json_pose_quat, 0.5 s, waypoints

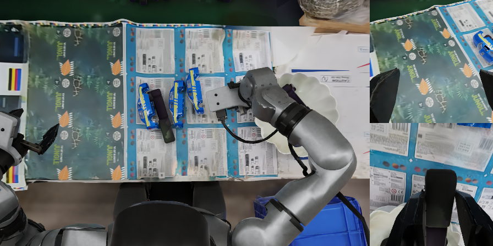R 289 -166 105, -1 5 -100, 98 22 0, 29. L 228 279 198, 73 -33 -60, -37 -93 6, 80. Camera 143 3 872, 12 -5 -99, 0 -100 5
{"right": {"position": [0.289, -0.166, 0.105], "rotation": [0.019, -0.624, -0.781, -0.015], "gripper": 0.029}, "left": {"position": [0.228, 0.279, 0.198], "rotation": [0.111, 0.882, -0.155, 0.431], "gripper": 0.080}}

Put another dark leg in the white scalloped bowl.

{"right": {"position": [0.261, -0.273, 0.099], "rotation": [0.003, -0.829, -0.559, 0.034], "gripper": 0.000}}
